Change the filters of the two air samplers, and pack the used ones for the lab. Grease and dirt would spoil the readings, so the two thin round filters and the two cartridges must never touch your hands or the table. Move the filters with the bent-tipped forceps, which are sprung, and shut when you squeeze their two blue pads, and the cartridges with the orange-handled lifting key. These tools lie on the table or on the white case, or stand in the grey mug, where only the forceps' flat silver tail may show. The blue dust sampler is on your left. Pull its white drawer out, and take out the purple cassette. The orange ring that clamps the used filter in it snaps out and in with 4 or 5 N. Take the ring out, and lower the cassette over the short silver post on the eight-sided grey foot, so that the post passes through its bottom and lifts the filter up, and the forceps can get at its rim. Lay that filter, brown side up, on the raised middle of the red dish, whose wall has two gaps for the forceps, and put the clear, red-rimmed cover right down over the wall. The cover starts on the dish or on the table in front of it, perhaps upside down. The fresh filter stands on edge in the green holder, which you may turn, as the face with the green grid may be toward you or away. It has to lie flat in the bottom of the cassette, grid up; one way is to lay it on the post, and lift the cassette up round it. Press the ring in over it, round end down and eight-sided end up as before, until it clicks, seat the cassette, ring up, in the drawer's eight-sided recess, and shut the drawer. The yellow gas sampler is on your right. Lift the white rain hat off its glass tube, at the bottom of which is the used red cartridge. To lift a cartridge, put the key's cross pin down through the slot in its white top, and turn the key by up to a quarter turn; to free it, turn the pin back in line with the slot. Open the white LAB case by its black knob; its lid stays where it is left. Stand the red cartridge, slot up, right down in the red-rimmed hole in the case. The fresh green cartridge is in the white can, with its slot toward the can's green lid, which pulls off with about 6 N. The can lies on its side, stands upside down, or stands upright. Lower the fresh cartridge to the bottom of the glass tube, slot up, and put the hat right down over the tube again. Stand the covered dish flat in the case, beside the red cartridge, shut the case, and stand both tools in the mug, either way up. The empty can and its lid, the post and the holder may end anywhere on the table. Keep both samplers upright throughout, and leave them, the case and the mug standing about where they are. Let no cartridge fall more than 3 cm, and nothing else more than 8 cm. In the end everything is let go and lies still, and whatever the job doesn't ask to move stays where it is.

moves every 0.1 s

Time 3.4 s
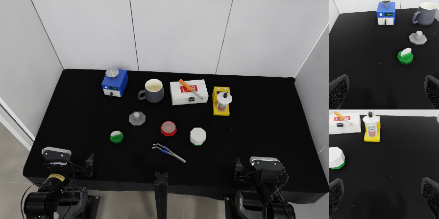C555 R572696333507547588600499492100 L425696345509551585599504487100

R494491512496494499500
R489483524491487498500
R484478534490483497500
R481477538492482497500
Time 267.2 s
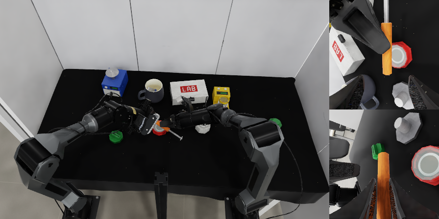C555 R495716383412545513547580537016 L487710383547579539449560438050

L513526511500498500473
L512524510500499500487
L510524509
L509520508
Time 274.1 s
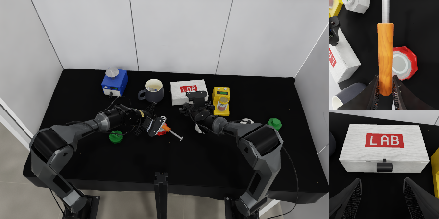C555 R530722414493556583600499509053 L492721388547579539450560437015

R499515527501501501487 L500500500500500500504
R498510524
R496508520 L500500501500500500490
R496505516
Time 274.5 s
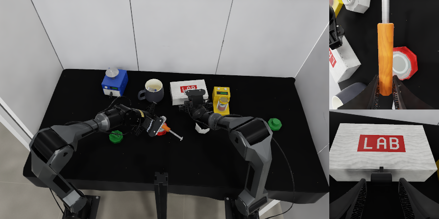C555 R530728422495555583600498508040 L492721388547579539450560437015

R497503512 L500500500500500500504
R497500507
R497498505 L500500500500500500490
R497497503
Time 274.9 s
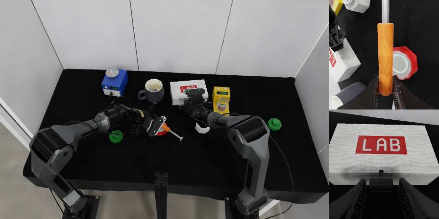C555 R530729424495555583600498508040 L492721388547579539450560437015

R497497503 L500500500500500500504
R498497502
R498497502 L500500500500500500490
R498498502500500502477
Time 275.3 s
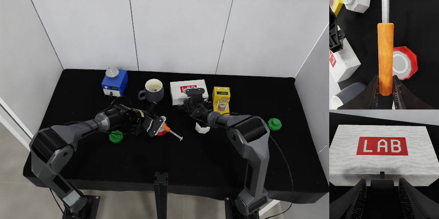C555 R530729424494555583600499508034 L492721388547579539450560437015

R499498501500500502477 L500500500500500500504
R500499501500500501489
R500499500500500501492
R500499500500501501492 L500500500500500500490
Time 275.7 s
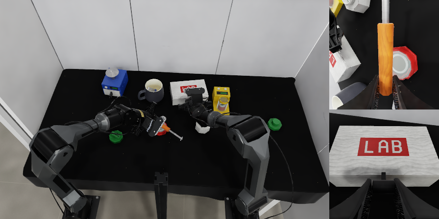C555 R530729425493555583600500508026 L492721388547579539450560437015

R500499500500501501492
L500500500500500500504
hold
R499485502503500501490 L500500500500500500490
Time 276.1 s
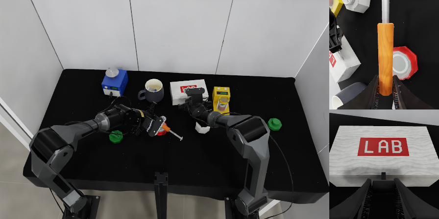C555 R530729425493555583600500508026 L492721388547579539450560437015

R499471504505500501490
R499460509508500501490 L500500500500500500504
R499454513509500501490
R498455518509500501490
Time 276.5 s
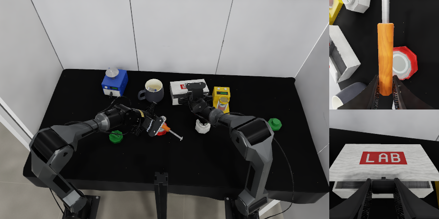C555 R529719428493549587600500508026 L492721388547579539450560437015

R498458521509500501490 L500500500500500500490
R498462524508500501490
R498466526508500501490 L500500500500500500504
R497471530508500501490
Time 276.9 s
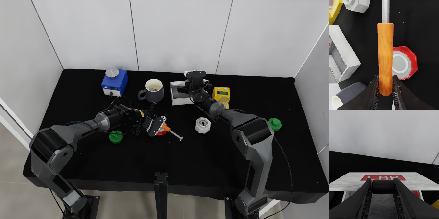C555 R528708435492542590600500508026 L492721388547579539450560437015

R497473533508500501490 L500500500500500500490
R497477535508501501490
R497481536508500501490 L500500500500500500504
R497486535508500501490
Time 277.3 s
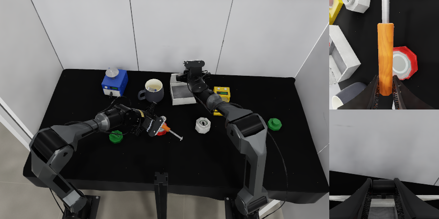C555 R527702447492534594600500508026 L492721388547579539450560437015

R498491532507500501490 L500500500500500500490
R498493527506500501490
R499495517504500501490 L500499500500500500504
R500497513503500501490
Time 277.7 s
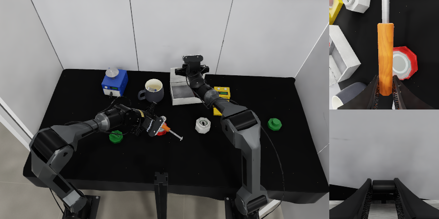C555 R526700457492528596600500508026 L492721388547579539450560437015

R500498512503501501490 L500500500500500500490
R500498513503501501490
R500499511 L500500500500500500504
R500499510502501500490
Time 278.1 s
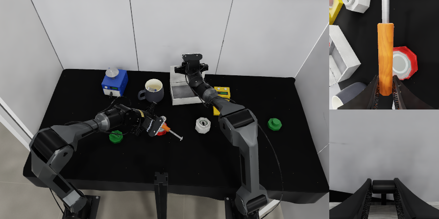C555 R526701460492526596600500508026 L492721388547579539450560437015

R500499509502500500490 L500500500500500500490
R500499509503500500490
R500499508 L500500500500500500504
R501498506
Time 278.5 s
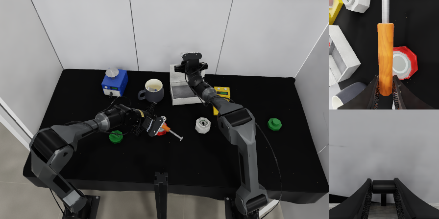C555 R526701463492524597600500508026 L492721388547579539450560437015

R501498503
R501498501 L500500500500500500490
R501498501
R501497501 L500500500500500500504
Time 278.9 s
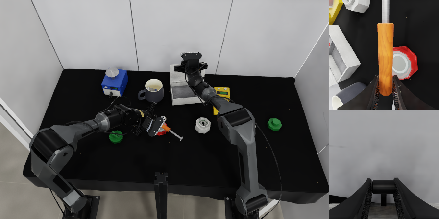C555 R526701464492524597600500508026 L492721388547579539450560437015

R502497501
R501498501501500500514 L500500500500500500490
R501498501501501500514
R501498500501500500510 L500500500500500500504
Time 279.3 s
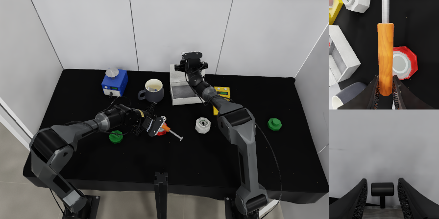C555 R526700464492523597600502508039 L492721388547579539450560437015

hold
L500500500500500500490
R500502499
R501502499 L500500500500500500504
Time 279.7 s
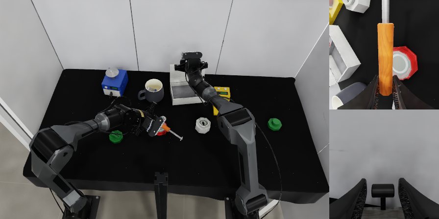C555 R526700464492522597600501508039 L492721388547579539450560437015

R501502499
L500500500500500500490
hold
L500500500500500500504
